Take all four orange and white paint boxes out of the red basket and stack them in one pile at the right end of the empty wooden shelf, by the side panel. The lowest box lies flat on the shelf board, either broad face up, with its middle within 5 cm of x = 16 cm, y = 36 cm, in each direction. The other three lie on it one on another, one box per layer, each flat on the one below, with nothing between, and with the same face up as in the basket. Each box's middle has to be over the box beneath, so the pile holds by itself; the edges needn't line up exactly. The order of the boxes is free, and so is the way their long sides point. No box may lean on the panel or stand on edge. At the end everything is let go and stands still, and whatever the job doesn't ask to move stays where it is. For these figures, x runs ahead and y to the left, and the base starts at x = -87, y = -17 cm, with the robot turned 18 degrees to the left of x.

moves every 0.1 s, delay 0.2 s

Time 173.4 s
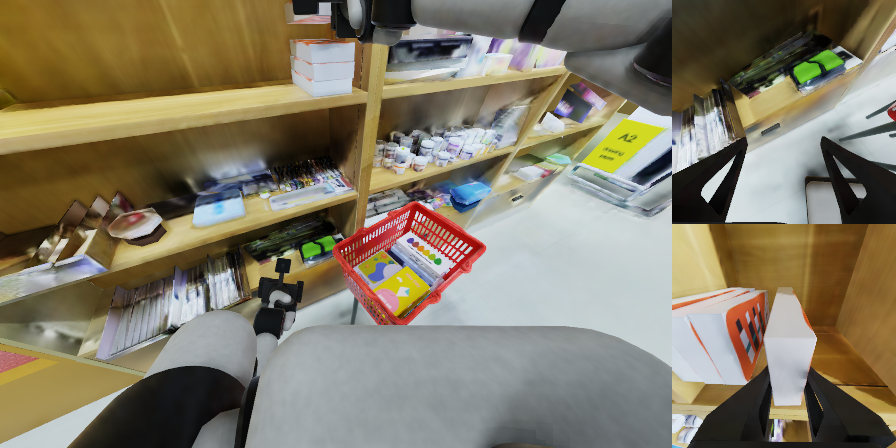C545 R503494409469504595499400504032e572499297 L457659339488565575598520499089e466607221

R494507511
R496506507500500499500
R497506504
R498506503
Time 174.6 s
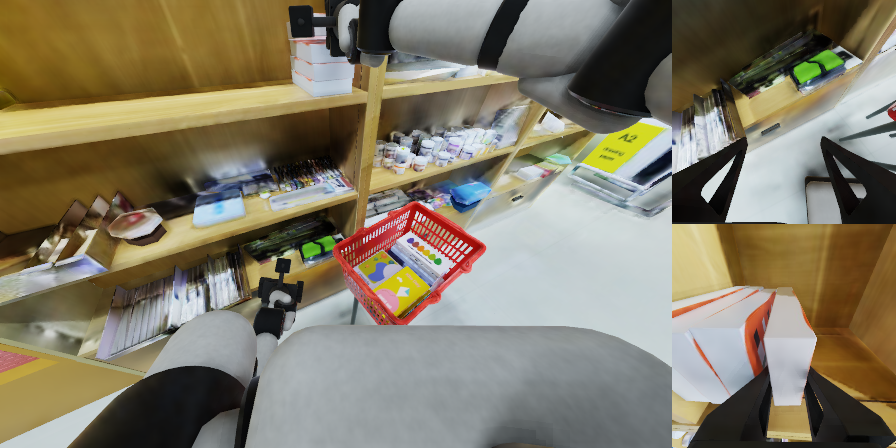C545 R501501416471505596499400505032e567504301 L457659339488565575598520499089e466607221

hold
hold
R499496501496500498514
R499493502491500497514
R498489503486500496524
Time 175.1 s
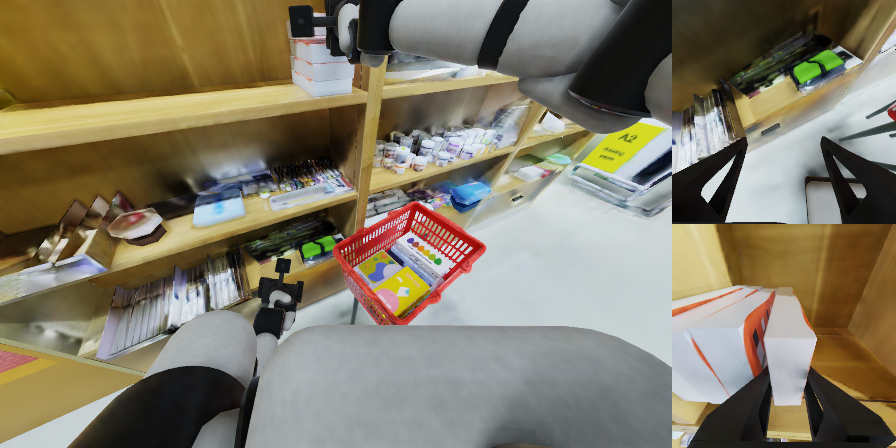C545 R501501416471504596499400504032e567504301 L457659339488565575598520499089e466607221

R497491503484500495516
R496495504483500494524
R496497504483499494516
R496500501483499495519
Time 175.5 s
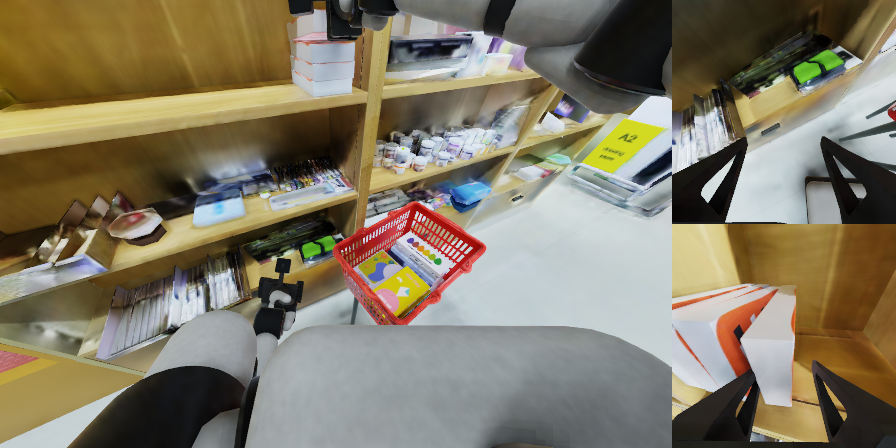C545 R502497417472521594495402520059e563499300 L457659339488565575598520499089e466607221

R497502499483500495511
R498503494487500496509
R498504490492499497500
R500504485496499499500
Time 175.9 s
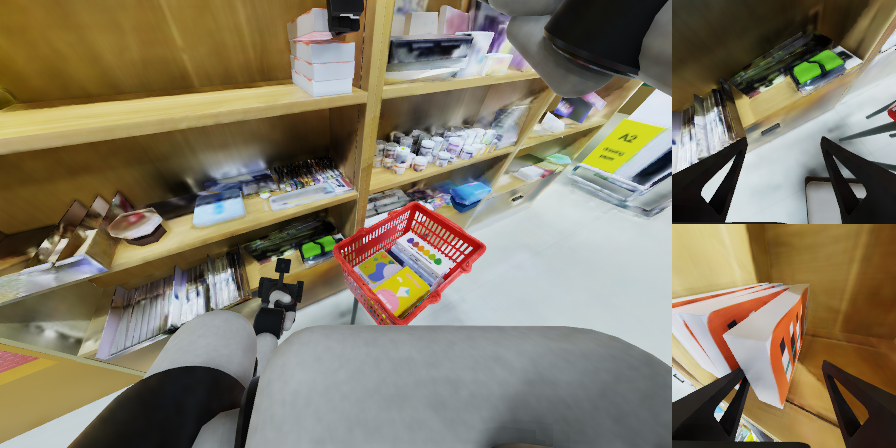C545 R502496418475544586488410543085e554496298 L457659339488565575598520499089e466607221

R505504482
R510498478
R513494475
R515492471
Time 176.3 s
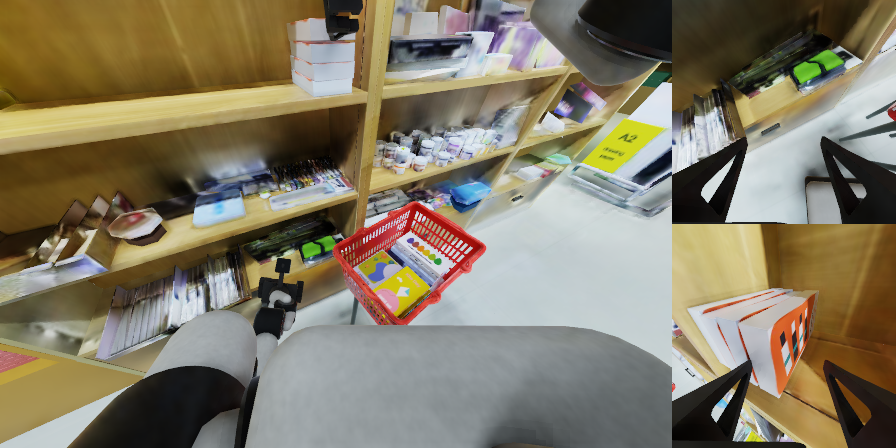C545 R501497412474548584486412546087e557493295 L457659339488565575598520499089e466607221

R515494472
R512497483
R513494483
R513494478
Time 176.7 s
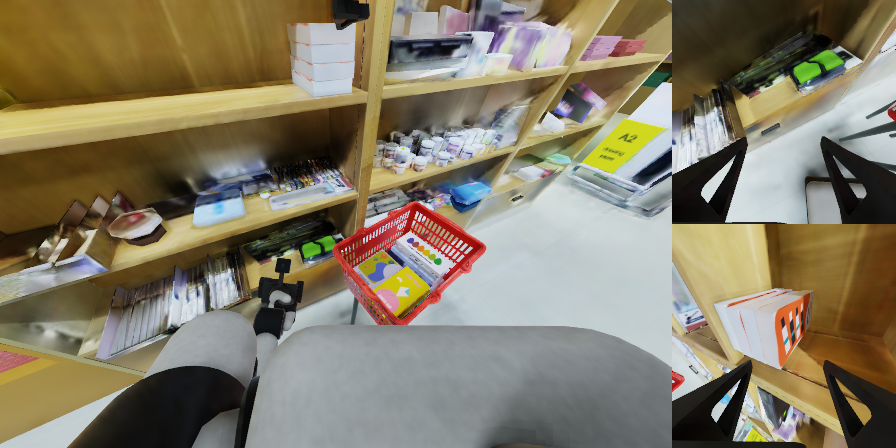C545 R505491401474547584486412545087e567488289 L457659339488565575598520499089e466607221

R512489478e517493487
R512484484e512494490
R508494492
R504505498497500499500
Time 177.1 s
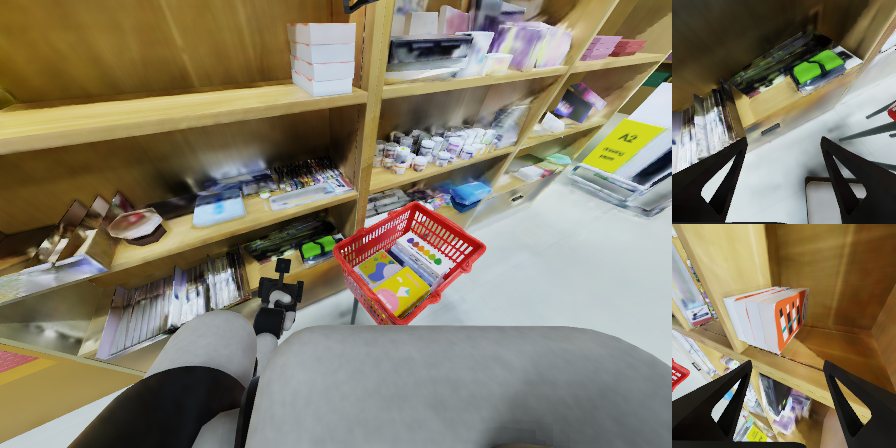C545 R508485393474547585487412545087e573485284 L457659339488565575598520499089e466607221

R500509499496500499500
R499511499496500499500
R500510500497499499500
R500509500497500499500
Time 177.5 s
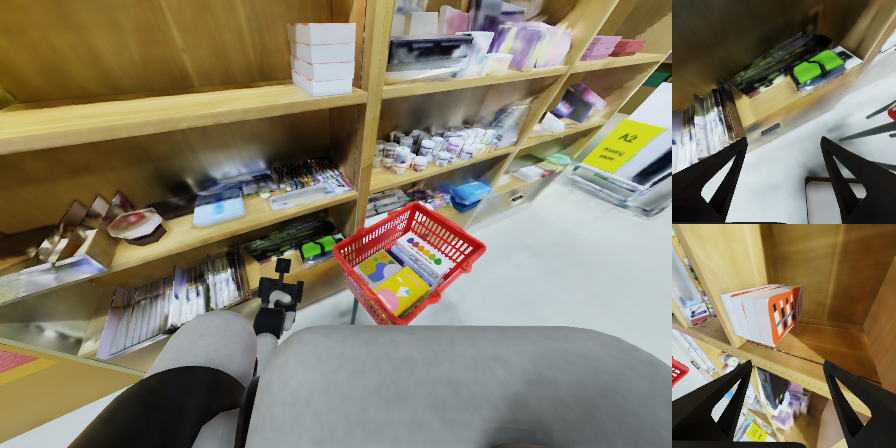C545 R510482392475546585487411544087e574484282 L457659339488565575598520499089e466607221

R500510500497500499500
R500509500497500500500
R501509500497500499500
R500509500497500499500
R500509500497500499500
R501510500497500500500
R501510500497500500500
R500509500497500499500
R502509501497500499500
R502509501497500500500
R502509501497500500500
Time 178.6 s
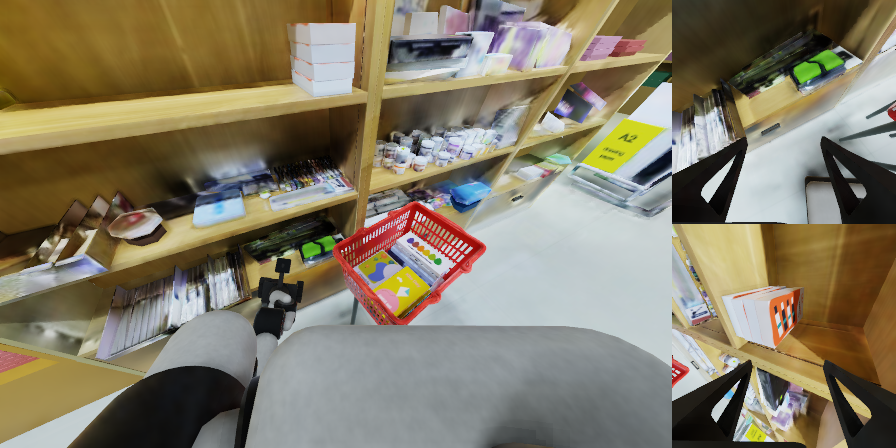C545 R509482391474546585486411544087e574484282 L457659339488565575598520499089e466607221

R502509501497500500500
R502509501497500499500
R502509501497500499500
R501509501496500500500
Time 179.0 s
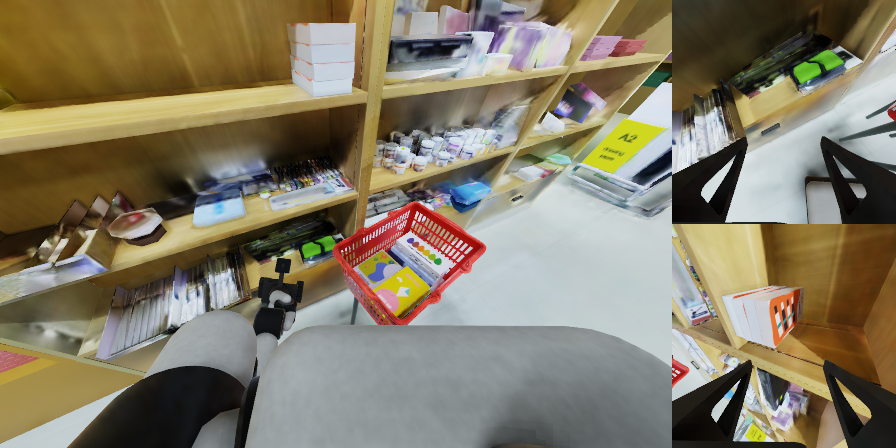C545 R509482391474546585486411544087e574484282 L457659339488565575598520499089e466607221

R502509501497500500500
R502510501497500499500
R502510501496500499500
R502509501497500500500
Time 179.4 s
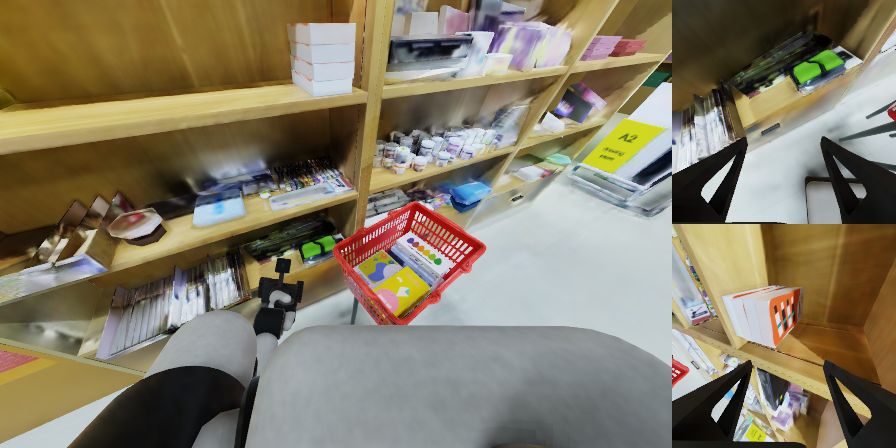C545 R509482391474546585487411544087e574484282 L457659339488565575598520499089e466607221

R501509501497500500500
R502509501497500500500
R502509501497500499500
R502509501497500499500
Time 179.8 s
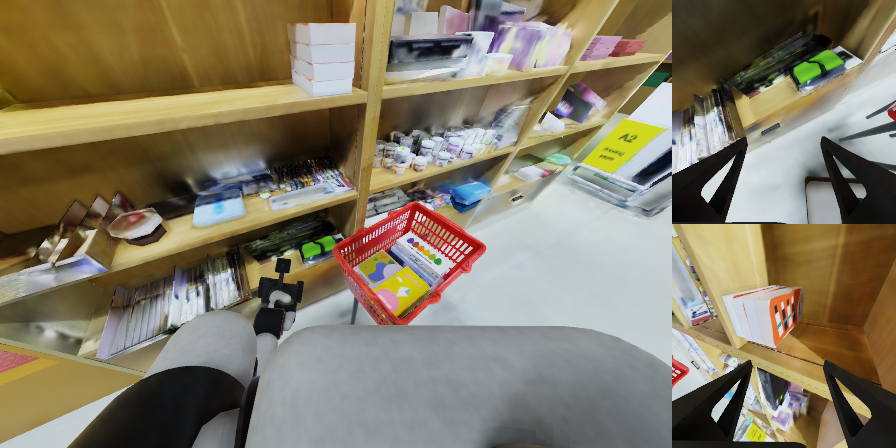C545 R509482391474546585487411544087e574484282 L457659339488565575598520499089e466607221

R501509501497500500500
R501509501497500500500
R501509501497500500500
R501509501497500499500
R501509501497500499500
R502509501497500500500
done
